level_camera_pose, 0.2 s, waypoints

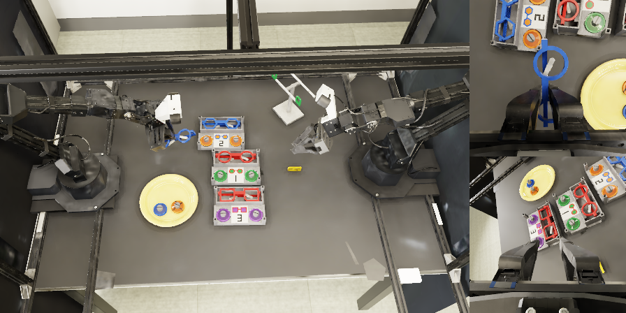R 170 964 619, -82 57 -6, 24 44 87, 29. L -186 1046 707, 45 88 17, 13 13 -98, 7. Camera 1175, 0 86 52, 100 0 0
R542741405418557494524544587029 L454762427545588517513513402007

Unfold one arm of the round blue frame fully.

R538740404412547492523557579030 L457757424556580519501522402000
